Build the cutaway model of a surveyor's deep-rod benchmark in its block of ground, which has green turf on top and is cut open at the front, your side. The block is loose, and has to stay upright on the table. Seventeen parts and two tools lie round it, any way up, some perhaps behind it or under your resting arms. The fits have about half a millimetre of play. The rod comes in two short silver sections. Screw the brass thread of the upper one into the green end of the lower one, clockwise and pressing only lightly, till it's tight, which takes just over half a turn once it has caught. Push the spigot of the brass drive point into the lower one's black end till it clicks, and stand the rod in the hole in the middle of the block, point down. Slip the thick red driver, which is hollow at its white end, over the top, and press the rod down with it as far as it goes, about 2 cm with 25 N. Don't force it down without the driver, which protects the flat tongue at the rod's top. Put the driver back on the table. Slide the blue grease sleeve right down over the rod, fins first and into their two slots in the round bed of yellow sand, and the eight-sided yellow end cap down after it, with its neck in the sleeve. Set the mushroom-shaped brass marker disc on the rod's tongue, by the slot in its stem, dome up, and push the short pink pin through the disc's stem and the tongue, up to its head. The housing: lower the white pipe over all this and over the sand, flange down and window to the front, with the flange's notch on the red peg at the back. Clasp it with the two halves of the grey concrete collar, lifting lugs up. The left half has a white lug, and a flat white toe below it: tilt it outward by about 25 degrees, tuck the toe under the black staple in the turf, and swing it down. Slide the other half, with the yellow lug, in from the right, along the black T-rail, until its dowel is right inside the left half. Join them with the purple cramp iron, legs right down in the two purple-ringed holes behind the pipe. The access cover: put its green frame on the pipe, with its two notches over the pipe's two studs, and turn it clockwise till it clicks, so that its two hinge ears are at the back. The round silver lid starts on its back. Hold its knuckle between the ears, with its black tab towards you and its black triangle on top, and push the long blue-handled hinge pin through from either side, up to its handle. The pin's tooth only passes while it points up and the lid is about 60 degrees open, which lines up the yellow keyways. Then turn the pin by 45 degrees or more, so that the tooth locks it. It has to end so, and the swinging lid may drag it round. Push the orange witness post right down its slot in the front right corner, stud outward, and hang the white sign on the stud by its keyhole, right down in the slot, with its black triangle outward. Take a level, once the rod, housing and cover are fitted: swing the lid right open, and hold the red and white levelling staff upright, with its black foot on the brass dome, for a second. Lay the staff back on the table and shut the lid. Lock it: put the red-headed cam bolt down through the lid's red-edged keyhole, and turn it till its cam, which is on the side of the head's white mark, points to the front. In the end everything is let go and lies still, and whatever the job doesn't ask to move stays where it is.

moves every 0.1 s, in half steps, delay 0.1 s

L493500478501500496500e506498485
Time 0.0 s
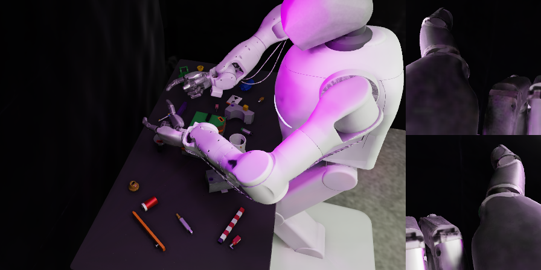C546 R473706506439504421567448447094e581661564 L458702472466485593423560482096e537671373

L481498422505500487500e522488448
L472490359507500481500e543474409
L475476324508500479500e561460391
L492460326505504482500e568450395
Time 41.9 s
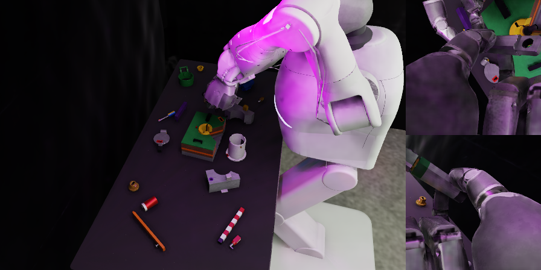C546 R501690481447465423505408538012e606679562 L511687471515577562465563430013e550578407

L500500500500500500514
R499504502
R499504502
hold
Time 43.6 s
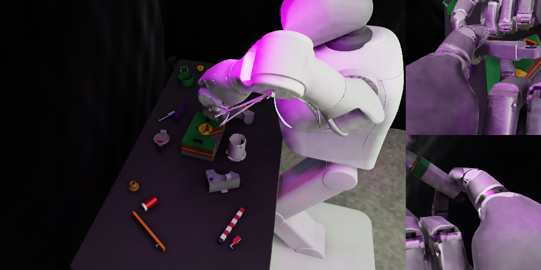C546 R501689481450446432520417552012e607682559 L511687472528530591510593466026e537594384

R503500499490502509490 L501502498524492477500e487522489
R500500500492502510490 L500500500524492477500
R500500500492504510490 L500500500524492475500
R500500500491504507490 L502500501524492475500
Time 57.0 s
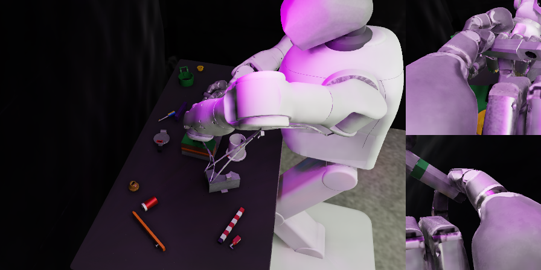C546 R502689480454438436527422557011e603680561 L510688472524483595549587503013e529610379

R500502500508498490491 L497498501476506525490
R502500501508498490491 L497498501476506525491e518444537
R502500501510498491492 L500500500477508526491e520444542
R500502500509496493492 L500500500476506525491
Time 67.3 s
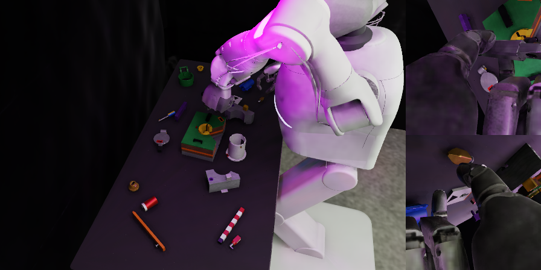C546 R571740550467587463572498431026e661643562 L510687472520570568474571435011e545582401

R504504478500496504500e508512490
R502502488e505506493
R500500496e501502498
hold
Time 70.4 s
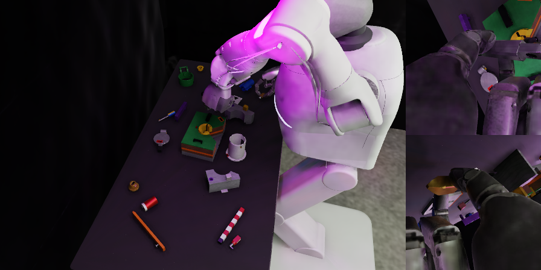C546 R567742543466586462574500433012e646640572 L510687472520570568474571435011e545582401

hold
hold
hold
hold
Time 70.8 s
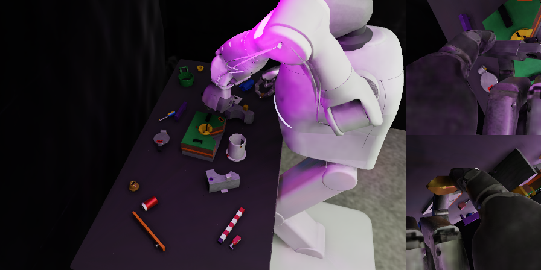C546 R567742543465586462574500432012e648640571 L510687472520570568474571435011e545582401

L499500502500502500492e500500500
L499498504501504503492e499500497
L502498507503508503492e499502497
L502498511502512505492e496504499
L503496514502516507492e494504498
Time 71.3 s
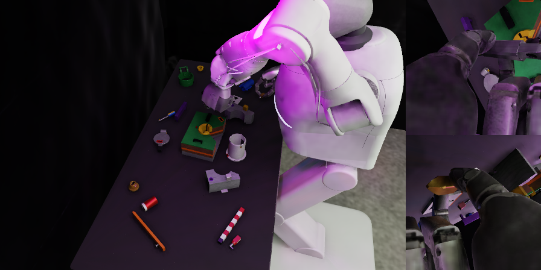C546 R567742543465586462574500433012e648640571 L510687473522570568470571437011e544583400

L502494518503520508492e493506495
L503494520503524508492e493508495
L505494521505528510492e491508496
L506492524505530510492e491508495
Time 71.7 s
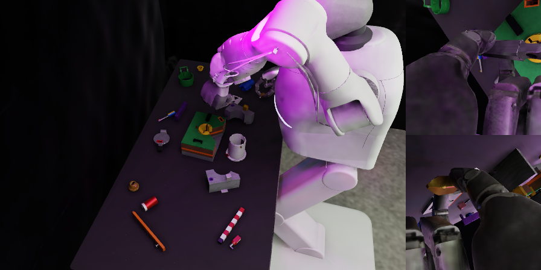C546 R567742543465586462574500433012e648640571 L510686477528570565456570444011e543584400

L509492527504532512492e490510494
L509492527506534513492e490510494
L512490526506536513492e490512494
L512490526504538517492e488512491
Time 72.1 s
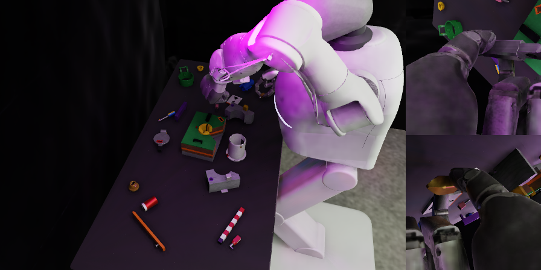C546 R567742543465586462574500433012e648640571 L512684482538571559437567460011e541586399

L513490527504540517492e488514493
L514490525504542517492e488514493
L513490522506542519492e488514491
L514490520503542520492e486516491
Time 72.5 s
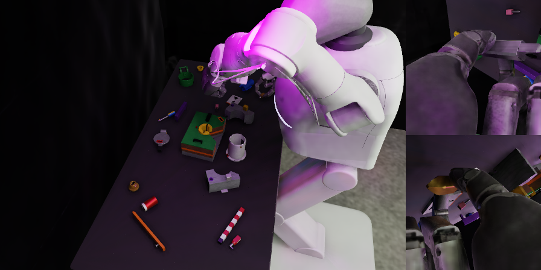C546 R567742543465586462574500433012e648640571 L515682487544575549420558484011e538589397

L513490518503544520492e486516491
L510492514502544522492e486516491
L508492512500542523492e486518491
L507494509500542523492e487518489
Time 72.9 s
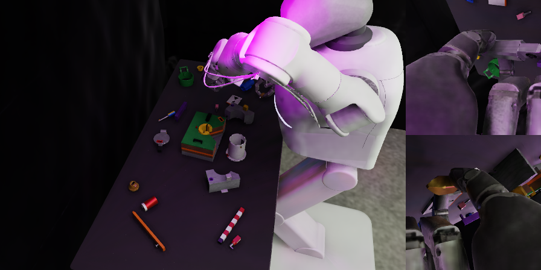C546 R567742543465586462574500433012e648640571 L517680491545582535411543513011e536592395

L502494505499542525492e487518489
L497496503498540527492e489518489
L493496502496538528492e489518489
L488496498495536530492e489520489
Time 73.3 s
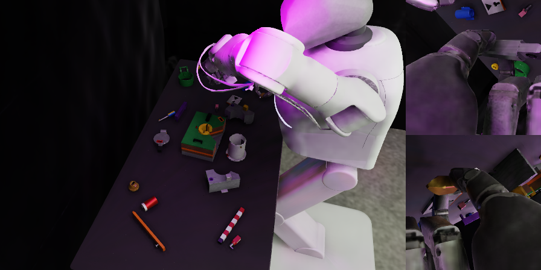C546 R567742543465586462574500433012e648640571 L517679492536591520412525541011e533596393

L482496495495534530492e490520488
L476496495493532529492e489520489
L472496494492530531492e491520490
L467496492492526533492e491518490
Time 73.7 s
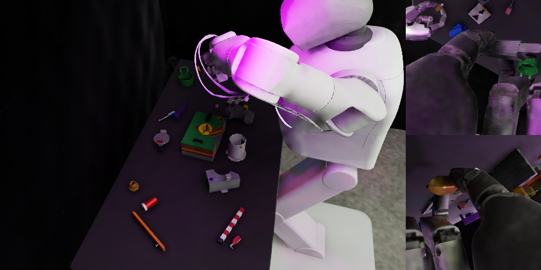C546 R567742543465586462574500433012e648640571 L513678491517598509422508562011e531601391

L461494489490524532492e491518490
L459492491490522532492e491520490
L455490489490518532492e493518491
L453488489490516532492e494518489
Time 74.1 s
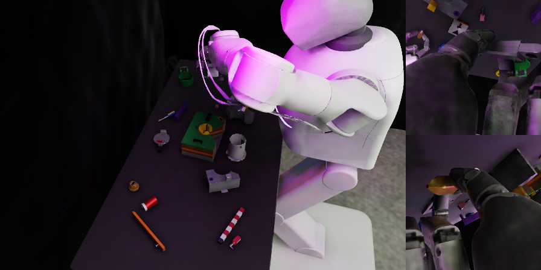C546 R567742543465586462574500433012e648640571 L504676489492600501434494575011e529605388

L451484488490512532492e494518489
L450482485490510532492e495516490
L450482485490508532492e495516490
L450480485490506531492e495516492
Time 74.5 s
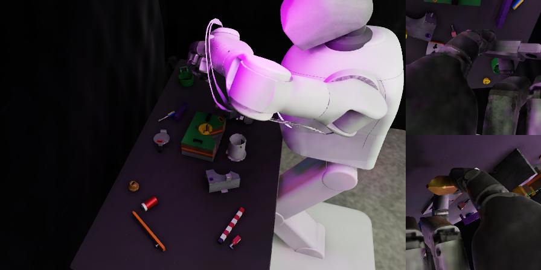C546 R567742543465586462574500433012e648640571 L494673487467594495444485581011e528608386

L452478486492504527492e497514492
L454478485492502527492e497514492
L456478485491502524492e496512494
L461478485491500522492e498512495
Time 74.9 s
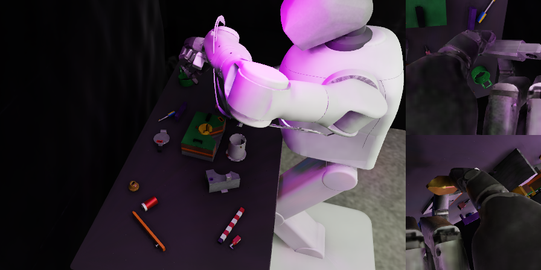C546 R567742543465586462574500433012e648640571 L484668484448585490450479584011e527611384

L464478486494498521492e498510495
L468480488495498518492e498508495
L471482487494498515492e498508495
L476486489495500513492e500508496
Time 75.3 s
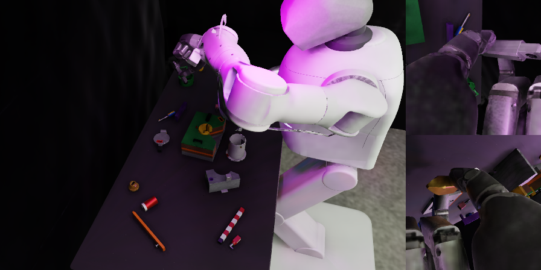C546 R567742543465586462574500433012e648640571 L477664481436576486453476585011e526613383

L482488491496500511492e500506496
L488490493497498507492e499504497
L493494497e500502500
L496498499e500500500
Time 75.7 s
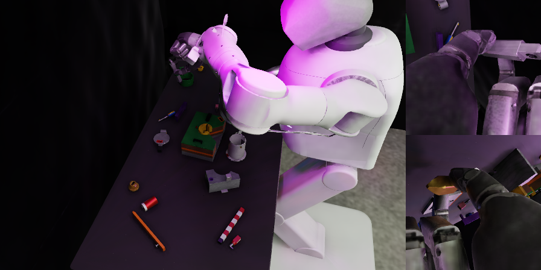C546 R567742543465586462574500433012e648640571 L473661480431571484454475585011e526614383

hold
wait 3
R499498502e497498501
R493496508502496501490e492494505
R484494513506494502490e482492508
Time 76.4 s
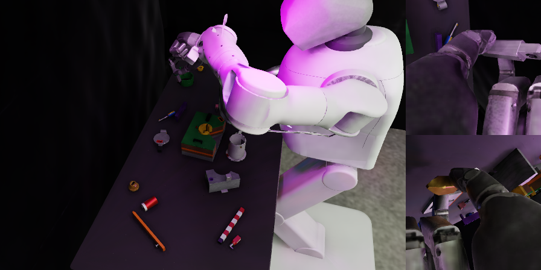C546 R567741543466586463574501433012e647640572 L473661479431571484454475585011e526614383

R476490519506490502490e472488513
R464486521507488505490e461486517
R453484516506484507490e452486520
R441482510505482508490e442488518
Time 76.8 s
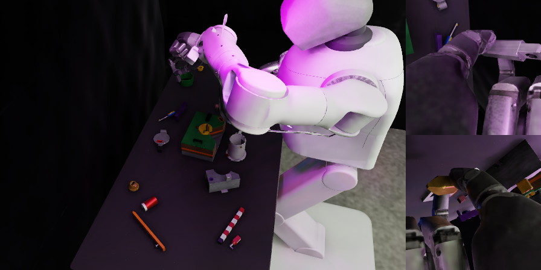C546 R560739547466587464579506439012e640638575 L473661479431571484454475585011e526614383

R429478496504480512490e433494519
R419476478499476513490e427498517
R409476457497474514490e420508512
R402472437492474516490e415516508
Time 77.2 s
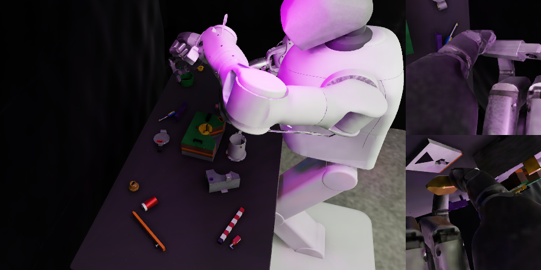C546 R544734545464584460587514453012e626637578 L473661479431571484454475585011e526614383

R399468417486476520490e414528501
R399466395481476521490e415540493
R402462375475478520490e418552486
R408454364468480522490e421560478
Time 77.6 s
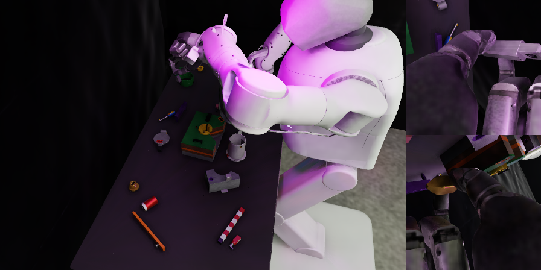C546 R522727526461573444591523466012e608643578 L473661479431571484454475585011e526614383

R417444359464484523490e429568468
R423436359460488521490e440576462
R433430367454494519490e449582455
R440426383451500518490e460584448
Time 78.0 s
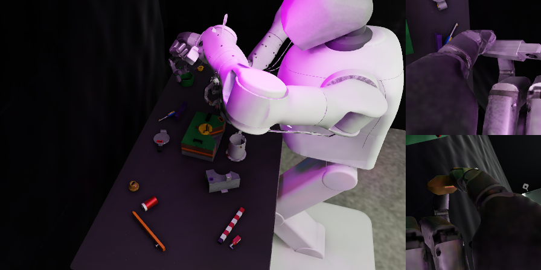C546 R504714497458548423590529468012e594658571 L473661479431571484454475585011e526614383

R445424402451504516490e470582444
R449426425452508514490e480578439
R453430448451512511490e489574438
R458440469452516507490e498570437
